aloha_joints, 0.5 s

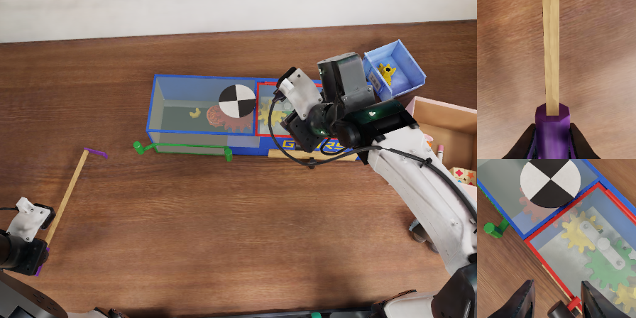R joints 17 90 73 -38 -14 -22, 379 -87 203, 45 41 -79, 69 -72 2, 33. L joints 52 92 51 -48 5 70, 169 442 52, 8 -4 -100, -30 -95 2, 20. Camera 28 23 885, 37 -1 -93, -5 -100 -1
[0.910, 1.611, 0.884, -0.832, 0.088, 1.226, 0.20, 0.305, 1.569, 1.283, -0.669, -0.251, -0.390, 0.33]

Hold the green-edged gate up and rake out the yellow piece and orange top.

[0.851, 1.322, 0.665, -0.884, 0.109, 1.274, 0.08, 0.545, 1.455, 1.101, -0.450, -0.095, -0.127, 0.34]
